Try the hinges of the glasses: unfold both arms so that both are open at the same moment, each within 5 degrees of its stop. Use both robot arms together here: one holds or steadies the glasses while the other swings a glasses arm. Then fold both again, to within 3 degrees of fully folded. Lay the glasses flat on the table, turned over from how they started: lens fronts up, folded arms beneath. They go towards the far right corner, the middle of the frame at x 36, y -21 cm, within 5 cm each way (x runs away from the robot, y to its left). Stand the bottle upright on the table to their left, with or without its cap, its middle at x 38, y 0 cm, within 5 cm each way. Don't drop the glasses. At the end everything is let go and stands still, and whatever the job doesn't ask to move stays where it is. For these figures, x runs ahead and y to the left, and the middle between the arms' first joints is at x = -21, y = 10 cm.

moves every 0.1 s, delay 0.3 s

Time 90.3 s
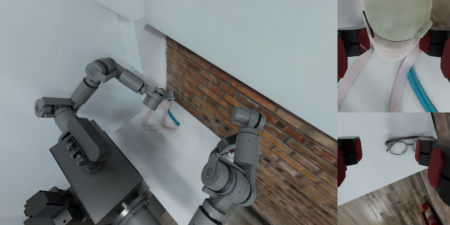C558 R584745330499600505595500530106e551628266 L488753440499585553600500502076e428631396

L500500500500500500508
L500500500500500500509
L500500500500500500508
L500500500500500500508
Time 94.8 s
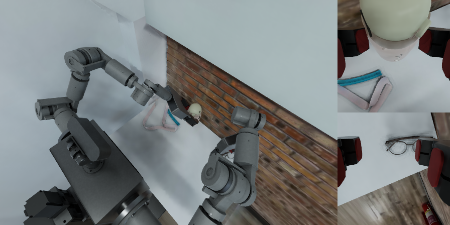C558 R584745330499600505595500530106e551628266 L541730387553584512522500402074e420617395

L512535485500505501507
L508537490500501501509e515517489
L503527495500500500510e509510492
L501515498500500500508
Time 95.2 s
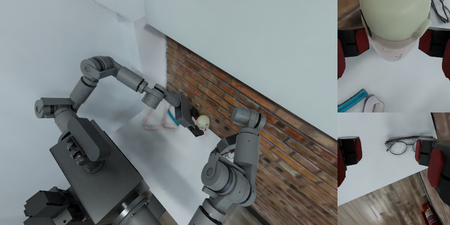C558 R584745330499600505595500530106e551628266 L552741374555584499499500400073e428628394

L501507500500500500506
L500504500500500500508
L500502499500500500509
L500500500500500500508
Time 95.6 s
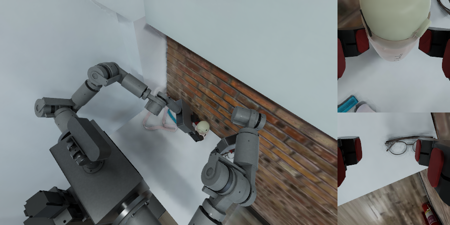C558 R584745330499600505595500530106e551628266 L554752372554584499497500400074e432634392

L500500500500500500507
L501499500500500500508
L500500500500500500509
L500500500500500500509
L501500500500500500509
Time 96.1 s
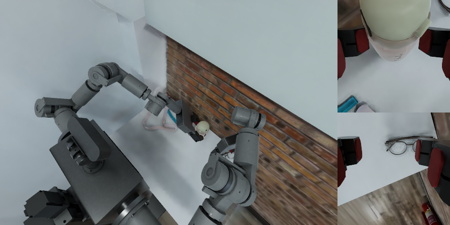C558 R584745330499600505595500530106e551628266 L554752372554584499498500400073e432634392

L500500500500500500508
L500500500500500500507
L500500500500500500506
L500500500500500500540
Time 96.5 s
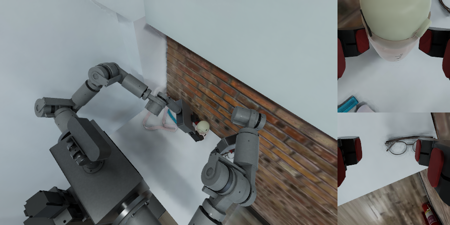C558 R584745330499600505595500530106e551628266 L554752372554584499498500400073e432634392

L500500500500500500540
L500500500500500500508
hold
hold
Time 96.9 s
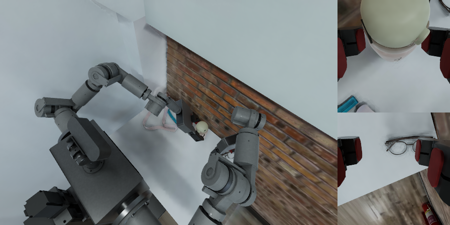C558 R584745330499600505595500530106e551628266 L554753372554584499498500400103e432634392

hold
hold
hold
L499498500
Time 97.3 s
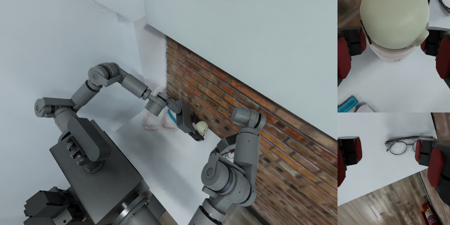C558 R584745330499600505595500530106e551628266 L554753372554584499498500400106e432634392

L498497500
L494489500
L488481500
L482470501
L477463501
L475460501
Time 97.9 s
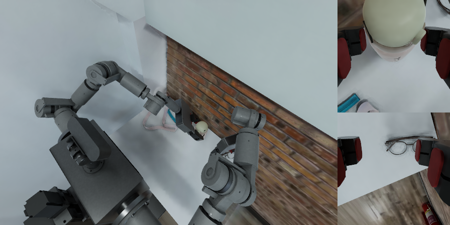C558 R584745330499600505595500530106e551628266 L552749372554584499497500400106e430631393

L476459501
L480465500
L483472501e478473491
L491486501e487481490
